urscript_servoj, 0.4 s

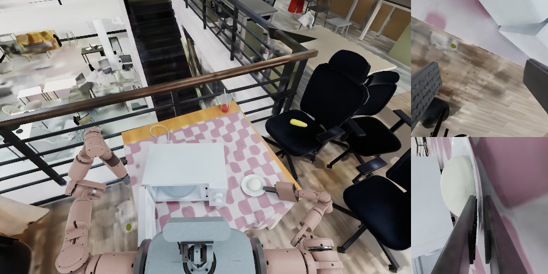R joints -82 74 137 -74 64 110 -10, 470 -386 31, 40 78 -49, -23 -43 -87, 5. L joints -155 -67 124 -106 -75 137 -23, 419 406 310, -2 -2 -100, -66 -75 3, 82. Camera -99 -31 1224, 65 1 -76, -1 -100 -2
servoj([-1.4242, 1.2937, 2.3953, -1.2875, 1.1125, 1.9131, -0.1694]) # right
rq_move(239) # right
servoj([-2.6996, -1.1651, 2.1575, -1.8494, -1.3121, 2.3910, -0.4024]) # left
rq_move(1) # left

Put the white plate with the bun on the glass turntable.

servoj([-1.4229, 1.2896, 2.4268, -1.2567, 1.1670, 1.9396, -0.1910]) # right
rq_move(255) # right
servoj([-2.7060, -1.1669, 2.1573, -1.8408, -1.3124, 2.3920, -0.3998]) # left
